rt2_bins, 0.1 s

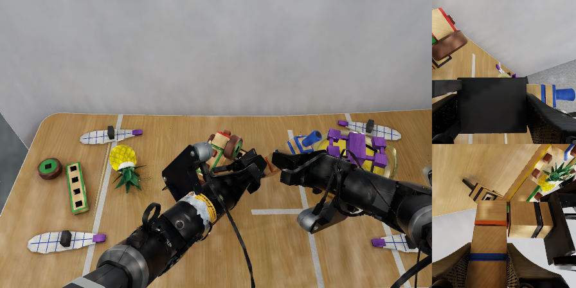R 296 -81 159, 65 63 -44, -45 77 44, 31. L 266 -9 164, 74 -60 -31, -7 -52 85, 65. Camera -51 43 661, 60 0 -80, 0 -100 0

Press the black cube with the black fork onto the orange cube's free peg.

0 128 129 129 129 127 129 207 128 128 128 129 129 127 120
